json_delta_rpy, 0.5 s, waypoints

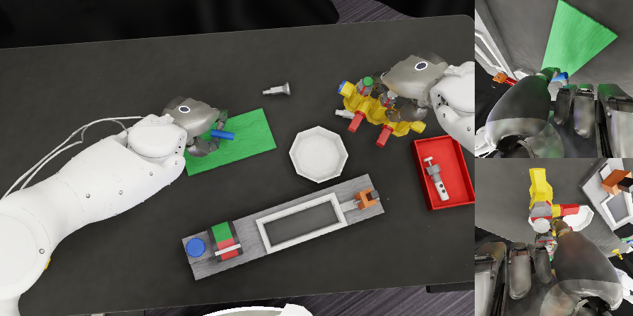R 534 -313 128, -1 0 -100, -99 -15 1, 30, tips -50 -79 199, -47 -117 198, -28 -76 99, -8 -78 92, 10 -84 81. L 524 19 51, -6 -27 -96, 98 -22 0, 11, tips -39 90 195, -39 111 196, -19 77 101, 2 79 94, 19 86 84. Camera 241 7 956, 25 -2 -97, -10 -100 0

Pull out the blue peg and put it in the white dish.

{"right": {"position": {"x": 0.1, "y": 0.4, "z": 0.1}, "rotation": {"roll": 0.1, "pitch": -0.1, "yaw": -0.1}, "grip": 0.00, "thumb": {"thumb_x": -0.1, "thumb_y": 0.1, "thumb_z": 0.0}}, "left": {"position": {"x": -73.7, "y": -200.8, "z": 1.2}, "rotation": {"roll": -1.6, "pitch": 0.3, "yaw": -4.1}, "grip": 0.00, "thumb": {"thumb_x": 0.0, "thumb_y": -0.1, "thumb_z": 0.0}}}
